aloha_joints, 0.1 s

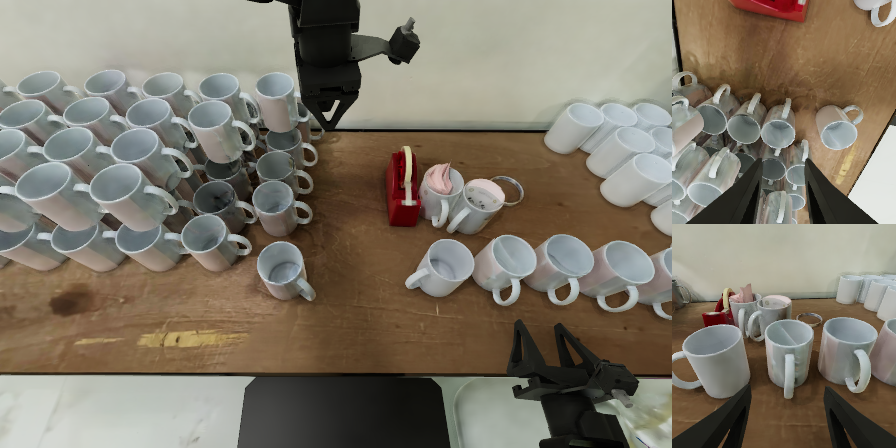R joints 34 46 43 -119 -46 -53 -37, 304 -283 124, 98 -9 -18, -9 -100 -1, 57. L joints 101 -19 -113 92 93 -11 -70, 557 38 311, 6 0 -100, -99 -15 -6, 32. Torso joints 60. Base. Camera 217 26 593, 50 0 -87, 0 -100 0
[1.768, -0.336, -1.967, 1.605, 1.626, -0.185, -1.216, 0.32, 0.588, 0.811, 0.745, -2.080, -0.795, -0.922, -0.645, 0.57, 0.060, 0.000, 0.000, 0.000]

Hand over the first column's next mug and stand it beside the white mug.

[1.768, -0.336, -1.967, 1.605, 1.626, -0.185, -1.216, 0.32, 0.589, 0.820, 0.744, -2.083, -0.792, -0.922, -0.645, 0.58, 0.060, 0.000, 0.000, 0.000]
